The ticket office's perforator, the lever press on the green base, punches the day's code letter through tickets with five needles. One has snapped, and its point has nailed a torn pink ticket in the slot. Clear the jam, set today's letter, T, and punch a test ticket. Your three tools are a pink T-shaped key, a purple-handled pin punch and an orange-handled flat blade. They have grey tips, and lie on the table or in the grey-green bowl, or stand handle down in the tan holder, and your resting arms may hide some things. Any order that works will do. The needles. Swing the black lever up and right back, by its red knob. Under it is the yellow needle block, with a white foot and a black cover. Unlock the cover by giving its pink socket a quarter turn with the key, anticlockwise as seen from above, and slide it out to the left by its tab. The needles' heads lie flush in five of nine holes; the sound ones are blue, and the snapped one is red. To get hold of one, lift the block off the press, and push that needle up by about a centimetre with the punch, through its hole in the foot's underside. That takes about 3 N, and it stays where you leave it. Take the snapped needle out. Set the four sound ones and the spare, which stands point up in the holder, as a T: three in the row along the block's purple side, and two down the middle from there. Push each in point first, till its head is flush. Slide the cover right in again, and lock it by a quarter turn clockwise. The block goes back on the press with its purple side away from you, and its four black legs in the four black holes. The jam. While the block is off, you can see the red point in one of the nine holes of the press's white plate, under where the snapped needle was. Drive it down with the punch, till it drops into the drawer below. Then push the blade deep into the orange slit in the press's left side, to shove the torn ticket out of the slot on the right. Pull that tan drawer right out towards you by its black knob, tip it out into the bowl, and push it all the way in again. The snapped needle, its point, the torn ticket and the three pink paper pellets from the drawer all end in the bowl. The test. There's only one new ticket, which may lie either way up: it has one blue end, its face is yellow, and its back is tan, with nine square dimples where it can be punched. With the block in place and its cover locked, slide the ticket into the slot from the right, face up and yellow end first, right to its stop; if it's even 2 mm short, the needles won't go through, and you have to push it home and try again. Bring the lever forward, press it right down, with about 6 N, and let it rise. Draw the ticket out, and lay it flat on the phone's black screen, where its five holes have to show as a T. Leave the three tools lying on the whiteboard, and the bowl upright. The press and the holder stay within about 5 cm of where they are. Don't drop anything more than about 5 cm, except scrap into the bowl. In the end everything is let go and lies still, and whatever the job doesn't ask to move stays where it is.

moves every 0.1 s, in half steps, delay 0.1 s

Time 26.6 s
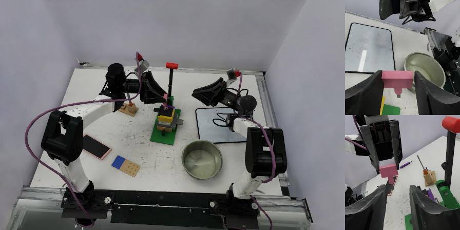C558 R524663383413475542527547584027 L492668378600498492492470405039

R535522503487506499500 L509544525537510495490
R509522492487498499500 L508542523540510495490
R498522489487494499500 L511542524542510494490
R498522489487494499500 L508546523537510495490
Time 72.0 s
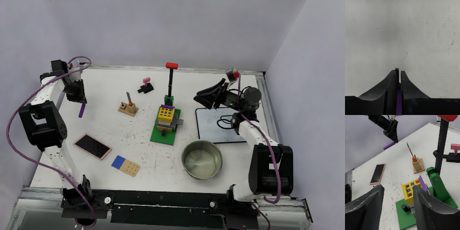C558 R522664378410493543537538584037 L391711405510590542599486506004

R462508482511498462500 L593462475470476477497
R462508479514500462500 L595460473470476477497
R464508478514500462500 L595458473470476477497
R465508475514498462500 L598458474472476475497
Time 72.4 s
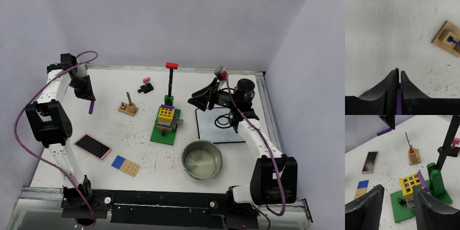C558 R516665375409506542542528586037 L404706405514593535596478518004

R466504477515498461500 L600458470471476474497
R467500476515498461500 L600456470471476474497
R466500474515498461500 L601456467470478472497
R465498473517498460500 L603458463470476472497
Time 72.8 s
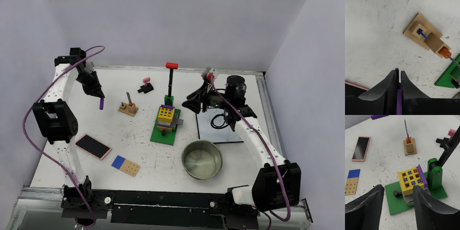C558 R511666373411518542545517588037 L415700404520594529591472529004

R468496473516498463500 L597464458470478472497
R469494475518498462500 L598466452468478473497
R472490475518498462500 L599466450470478472497
R473488477517498465500 L594470450471478474497
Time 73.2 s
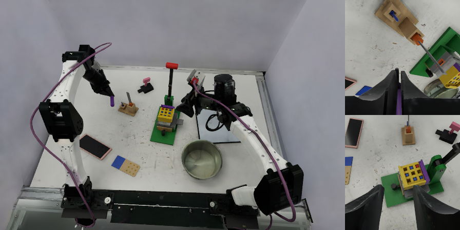C558 R505667369416534542545503589037 L430695401529594521583465544004

R471488478517498465500 L594472443471478474497
R471492478517498465500 L594472436472478473497
R471496481516498466500 L589472432474478474497
R469498482515498464500 L591458431478478474497
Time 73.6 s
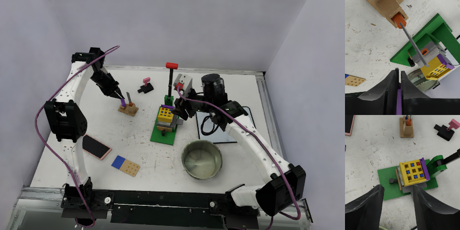C558 R499665364421544543543488590037 L442697395536593509574465558004

R470500486515498461500 L594442438487478473497
R471500485515500464500 L590440441489478472497
R471498485515500464500 L592444440486478471497
R473496484515500464500 L593450441484476472497
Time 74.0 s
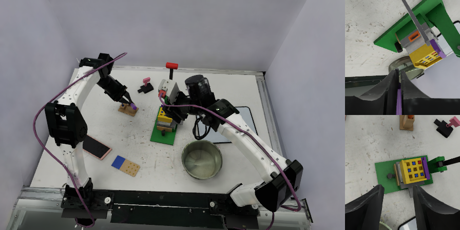C558 R494666361429555545538476589037 L454694387544590507564464568004

R472494487515500464500 L590454443484478472497
R481494493512500475500 L591456442484476472497
R494496499509500485500 L590452443485476469497
R502494503506502494500 L583452448486478471497
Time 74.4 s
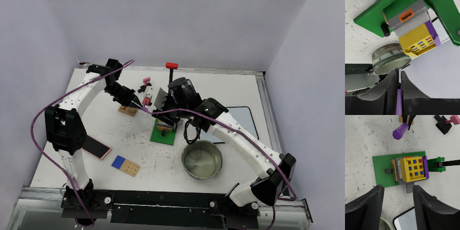C558 R490666359437562546533467589037 L466693380552586504552465578004

R498490504 L563452461489484476497
R495486503 L555456467491486479497
R492486503 L547460469492488481497
R492486503 L543466464492490484497
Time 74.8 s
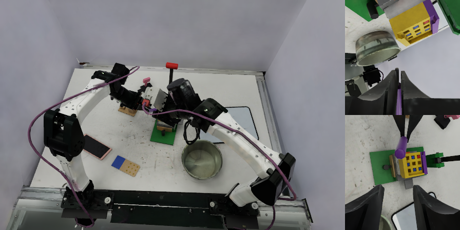C558 R491666359439563548534466588037 L474691377557582504543466583004

R494488502 L541462464493492483497
R493494500 L535462470496494483497
R494498499 L529464471497494485497
R494500499 L527464472498496487497
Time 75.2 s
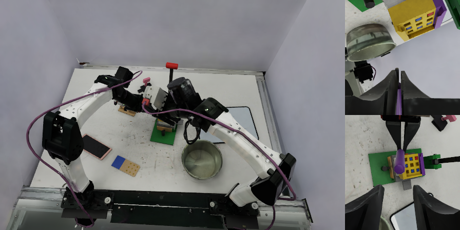C558 R491665359438562548534465587037 L479691374561579504537467587004

R494498499 L526466471497498488497
R496498498 L526466471497500488497
L522468471498500489497
L516470473499500491497
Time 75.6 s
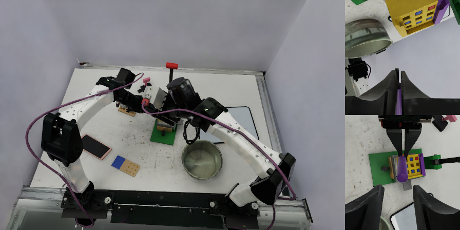C558 R490665359438562548533465588037 L482690373563578505533468589004

L511470476500502493497
L507468478502504492497
L507470478502504492497
L507470478502504492497
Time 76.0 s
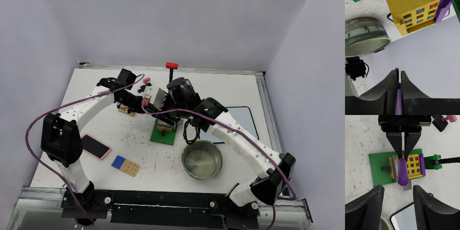C558 R490665359438562548533465588037 L483689372563577505532468589004

L506474480501504494497
L505482485
L502494492
L499504496
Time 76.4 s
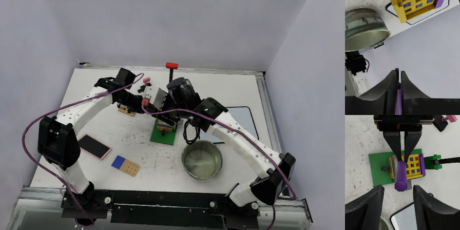C558 R490665359438562548533465588037 L484685370566575505532465588004

L498506497
L497506499
L497506499
L498504501
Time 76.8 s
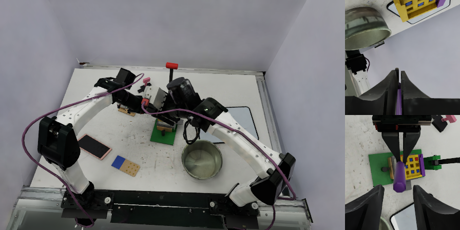C558 R490665359438562548533465588037 L483685370566575504533466588004

L499504503
L499504503
L501502504
L501502504
L501502504
R491516508501498502500 L501502504
R484528515502498506500 L501502504
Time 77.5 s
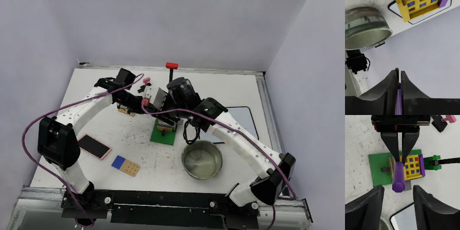C558 R490665360438562549533465587037 L483686369566575504533467588004

R480534518500498507500 L501502504
R483546518 L501502504
R484544515 L501502504
R484542515
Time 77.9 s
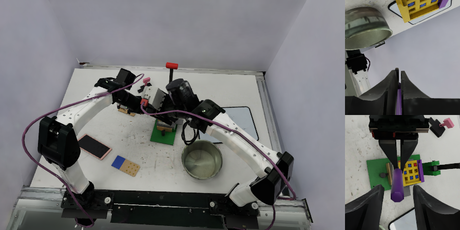C558 R488666362436558550534464587037 L483686369565575504533467589004

R488546510494498499500
R492544510494498499500
R494544509494498499500
R494542509493498497500
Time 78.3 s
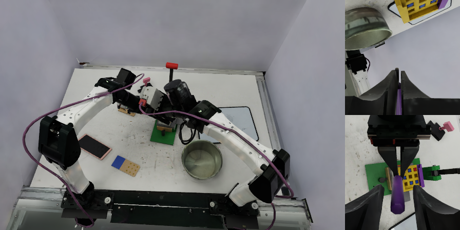C558 R485669363435557550534463586037 L483686370566575504533467589004

R494544509493498497500
R497542507493498497500
R499538503493498497500
R503534501493498497500
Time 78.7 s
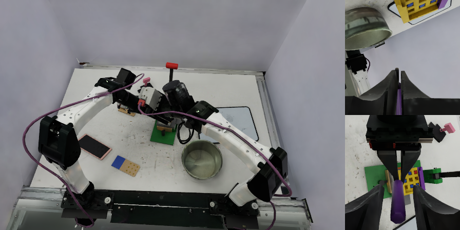C558 R484671364434557550534463587037 L483686370566575504533467589004

R503532501493498497500
R504532499492498496500
R504534499492498496462
R506530501492500496462
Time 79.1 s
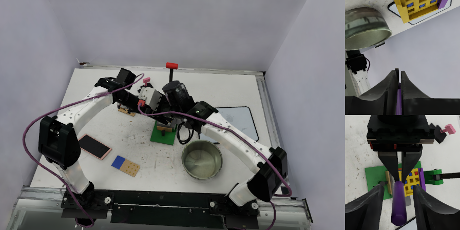C558 R484672364434557549533464587025 L483686370566575504533467589004

R507522503495500496475
R506518498495502496485
R506516498495502496485 L502496499
R506516498495502496485 L502496499
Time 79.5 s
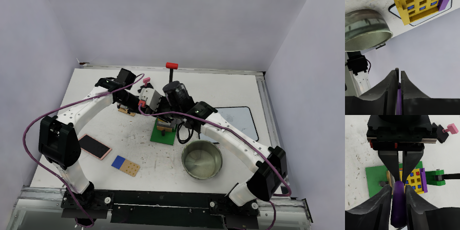C558 R484672365434557548533464587015 L483687370565576504533467588004

R506514498495502496490 L502494499
R506514498495502496490 L502496499
R506514498495502496490 L502496499
R506512498 L503494498
R506512498 L503494498
R506512498 L503494498
R506512498 L502494499
R506512498 L502494499
R505512497 L502494499
R505510497 L503494498
R505510497 L503494498
R505510497 L503494498
R505510497 L502494499
R503508498 L502494499
R503508498 L503494498
R503508498 L503496498
R503508498 L503496498
R503508498 L502496499
R503508498 L502496499
R503508498 L502496499
R503508498 L503496498
R503508498 L503496498
R503508498 L502496499
R503508498 L502496499501500497523
R503508498 L502496499501500497523
R501506497 L502496499501500497520
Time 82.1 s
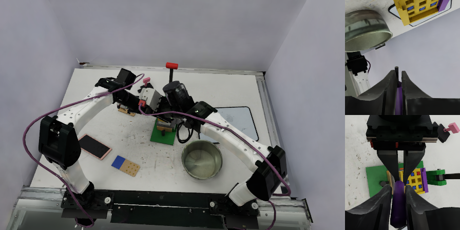C558 R485675364435561546533467589015 L484686370566575504532467589024

R495490503
R486472504510498508490 L493508500503500505500
R479438512518496517490 L485520503503496515500
R477428515522496519490 L484526505501496516500
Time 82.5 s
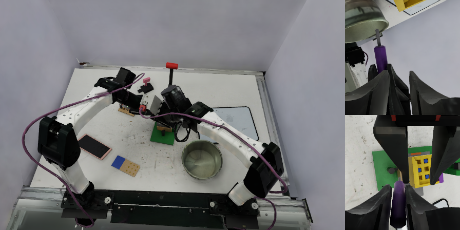C558 R487683363441569542531471591015 L485683369571571503532465588026

R478430514522496519490 L465518509501496516500
R478432514521498517490 L447504511500496514500
R483444514517498515490 L430488510500498512500
R487462513511498510490 L416470517504498509500
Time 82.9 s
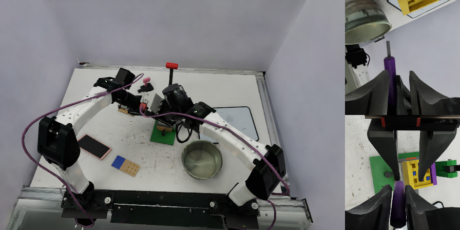C558 R486677364437562547533468589015 L481684369568573502532468589026

R510474522506504506490 L437474513513502513540
R535480532503512501490 L465488501518508517540
R556478542499518498490 L491504494524512522540
R575474552498522497490 L499514498530514528527
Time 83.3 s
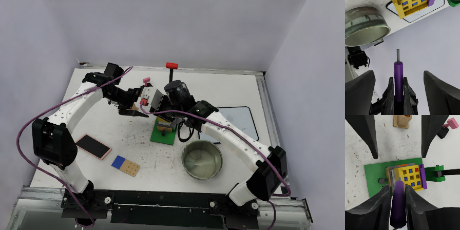C558 R487673367436558550536465587015 L474680372566575506532464588066

R576478546497522495490 L501516502533512529523
R579488539494522494490 L503516508536512529511
R579496537490522492490 L500514514540510529500
R577498533490520492490 L499518517539510530500
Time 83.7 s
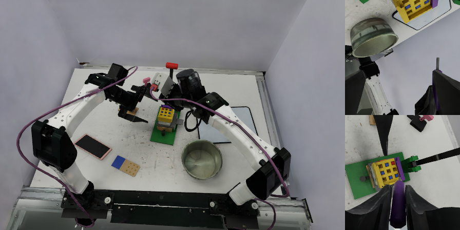C558 R498665376442555560548464580015 L476682370558581512543457580091

R577494538490522492490 L499522517539510530500
R577500540488522493490 L498528516540510531500
R573510538485520491490 L497528517537508531500
R551526526485514491490 L498530518541510533500
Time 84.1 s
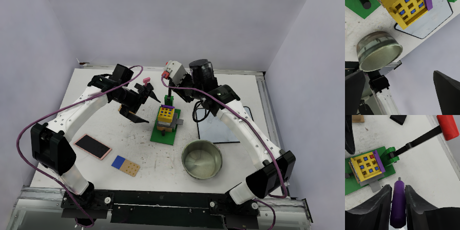C558 R509657383448552568558463573015 L478683370550584521552451570091

R528542510483506489490 L500528522545510535500
R512550497482502490490 L500530522550512539500
R507548496485500491490 L501530523552512540500
R506546498485500491490 L499526527555512540500
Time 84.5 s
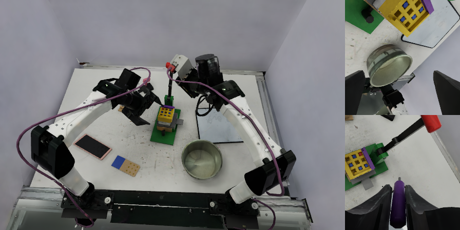C558 R512657385450553569560463571015 L480686369542585532564447556091

R506544498485500491490 L498524533558512541500
R506542498486500493490 L499522534558510541500
R506528498491500494490 L499520534558510541500
R506510498 L500518536560510540500
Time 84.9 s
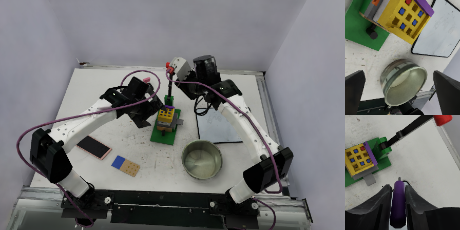C558 R512661385452558565559466573015 L482690368534583545575447540091

R504500499 L498514537560510540500
L498510540561508539500
L498506540561508539500
L499504539561508539500
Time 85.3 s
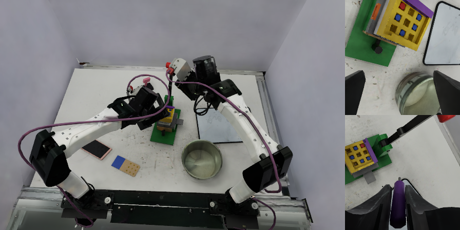C558 R512662385452559565558466574015 L484694368526576560586453522091

L499502539561508539500
L501500538563506538500
L501496538563506538500
L501494538565506536500
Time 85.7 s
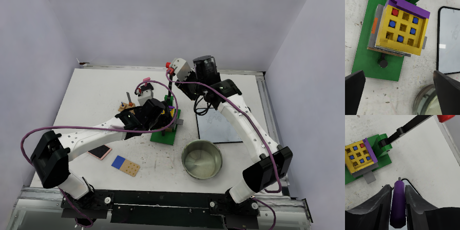C558 R512662385453559565558466574015 L486698369522565573593464504091

L504490538564506535500
L497488535551500526500
L499488534547498524500
L499492532545498525500
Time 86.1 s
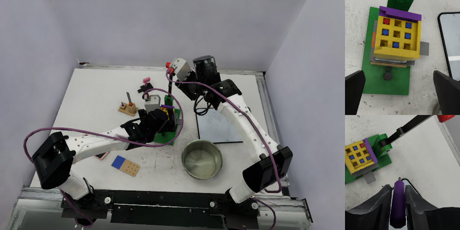C558 R512662385453559565558466574015 L489698371521548585597478488091

L498504526541498526500
L500514522540498529500
L500516522541498530500
L499512520539498527500
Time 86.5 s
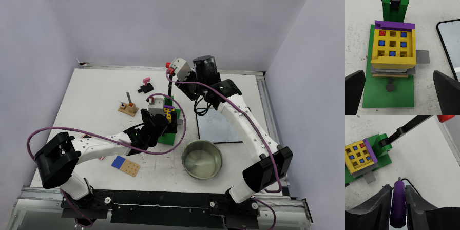C558 R512662385453559565558466574015 L490699372522535591598490480091

L495506518530496521500
L492498517520492513500
L489496517514490507500
L489504512509488506500
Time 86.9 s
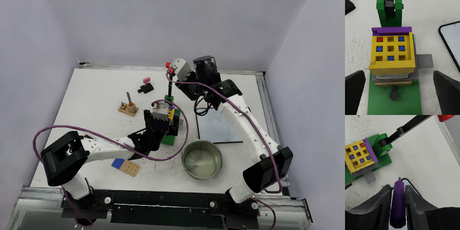C558 R512662385452559565558466574015 L491699373523528593597498477091

L488510510507488507500
L487512509505488508500
L488512508504490507500
L491508504503494505500
